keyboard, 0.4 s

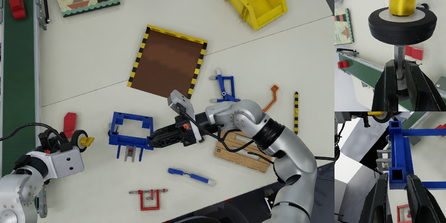R -32 789 213, -94 19 -27, -6 72 69, 18. L -228 766 206, 18 70 69, 16 68 -72, 10. Camera 947, 0 94 34, 100 0 0

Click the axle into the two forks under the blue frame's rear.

R> d23 r15 w32 k8 e5 j1 x18 L> d2 i1 x10
